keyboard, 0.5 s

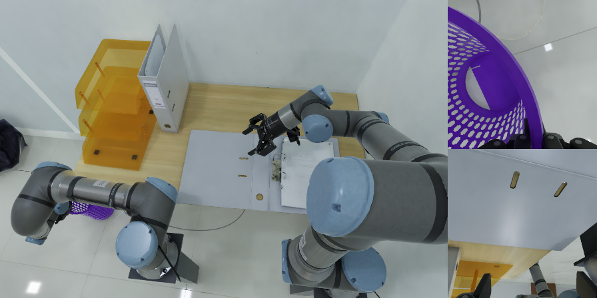R 36 838 500, -75 65 -14, 18 -1 -98, 87. L -954 1456 447, 4 100 8, -43 9 -90, 8. Camera 992, -5 87 50, 100 5 0

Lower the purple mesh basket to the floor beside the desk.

L> f3 z36
